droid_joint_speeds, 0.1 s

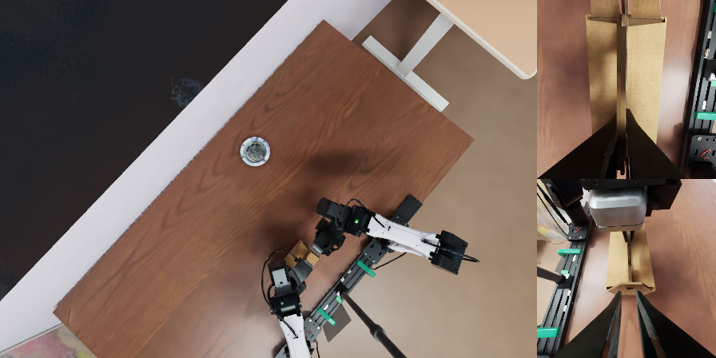R joints 20 72 43 -41 -47 -62, 192 -55 151, -1 76 -65, 100 0 -2, 20. L joints -35 78 55 -56 14 53, 193 73 125, 1 -30 -95, -100 -2 -1, 5. Camera 358 -5 1345, 10 -9 -99, -75 -66 -1

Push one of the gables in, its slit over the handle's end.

[0.18, 0.04, -0.01, 0.21, 0.06, 0.22, 0.79, 0.02, -0.01, -0.01, -0.01, 0.00, 0.02, 1.00]
